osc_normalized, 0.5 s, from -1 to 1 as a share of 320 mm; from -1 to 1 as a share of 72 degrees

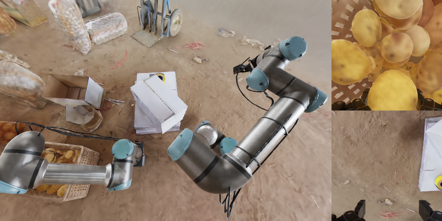R 375 -374 717, 47 0 -88, 1 100 1, 87. L -175 1040 192, -20 17 -96, 50 -83 -25, 73. Camera -157 46 1299, 45 1 -89, 0 -100 -2

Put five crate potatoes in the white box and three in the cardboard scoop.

[0.000, 0.000, 0.000, 0.000, 0.000, 0.000, -0.99, 0.210, -0.013, 0.201, 0.000, 0.000, 0.000, 0.25]
